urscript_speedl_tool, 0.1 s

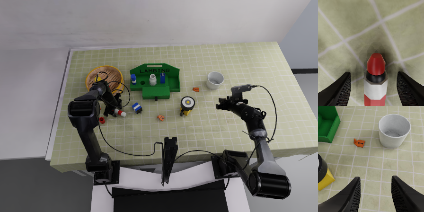R 317 801 480, -16 67 73, 98 1 21, 34. L -238 976 505, 16 98 -7, 42 0 91, 52. Camera 991, 0 88 48, 100 0 0

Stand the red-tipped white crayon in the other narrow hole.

speedl(in_tool([0.000, 0.000, 0.000, 0.00, 0.00, 0.00]), a=5) # right
rq_move(163) # right
speedl(in_tool([0.000, 0.000, 0.000, 0.00, 0.00, 0.00]), a=5) # left
rq_move(224) # left
